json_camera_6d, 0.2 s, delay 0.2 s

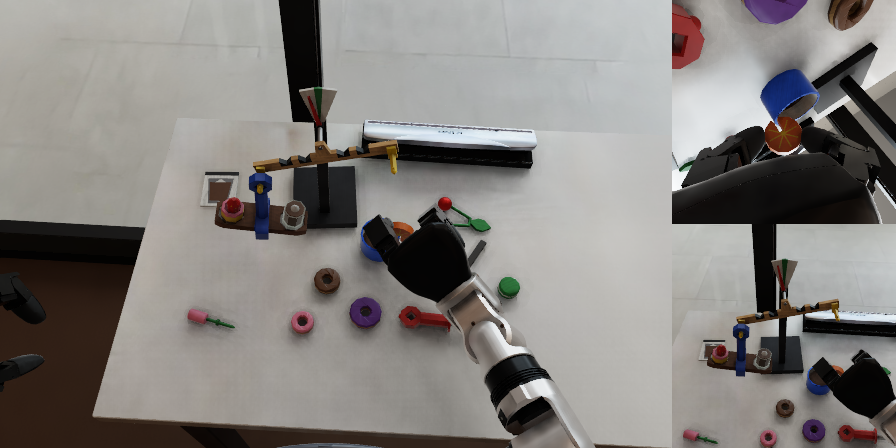R 86 11 756, -16 -36 92, -84 -44 -32, 32, tips -14 58 126, -14 98 124, -48 37 56. L -318 120 611, 56 29 77, -13 -89 43, 33, tips 23 65 122, 27 106 128, 51 42 48. Camera 709, -1 -50 -86
{"right": {"position": [0.086, 0.011, 0.756], "rotation": [-0.519, 0.823, 0.231, -0.839, -0.438, -0.322], "gripper": 0.032, "thumb": [-0.014, 0.058, 0.126], "index": [-0.014, 0.098, 0.124], "middle": [-0.048, 0.037, 0.056]}, "left": {"position": [-0.318, 0.120, 0.611], "rotation": [-0.815, 0.343, 0.467, -0.131, -0.895, 0.427], "gripper": 0.033, "thumb": [0.023, 0.065, 0.122], "index": [0.027, 0.106, 0.128], "middle": [0.051, 0.042, 0.048]}}

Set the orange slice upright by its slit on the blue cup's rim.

{"right": {"position": [0.084, 0.017, 0.766], "rotation": [-0.516, 0.825, 0.229, -0.840, -0.436, -0.322], "gripper": 0.000, "thumb": [-0.014, 0.058, 0.126], "index": [-0.014, 0.099, 0.124], "middle": [-0.048, 0.037, 0.056]}, "left": {"position": [-0.318, 0.120, 0.611], "rotation": [-0.815, 0.343, 0.467, -0.131, -0.895, 0.427], "gripper": 0.030, "thumb": [0.023, 0.064, 0.122], "index": [0.027, 0.107, 0.128], "middle": [0.051, 0.042, 0.048]}}
